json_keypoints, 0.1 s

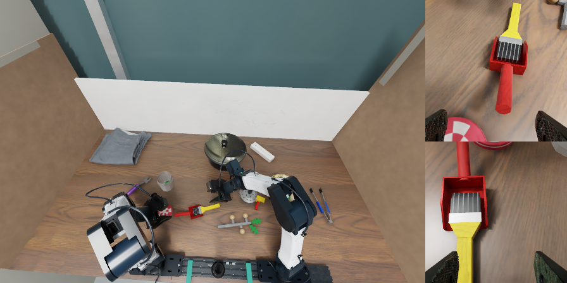R 280 51 76, -16 76 -62, 96 26 7, 53. L 188 242 99, 37 -71 -61, -88 -48 3, 62. Camera -84 45 882, 67 1 -74, 5 -100 2
{"right": {"points": [299.7, -40.4, 151.3, 244.9, 41.7, 74.0, 314.9, 60.7, 78.8]}, "left": {"points": [144.5, 326.8, 172.2, 152.4, 222.3, 100.7, 224.4, 261.9, 98.1]}}

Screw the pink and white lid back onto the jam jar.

{"right": {"points": [300.6, -17.9, 155.5, 240.0, 73.5, 91.4, 322.2, 89.5, 91.1]}, "left": {"points": [141.9, 339.6, 191.2, 151.9, 239.5, 109.7, 230.5, 296.3, 107.4]}}
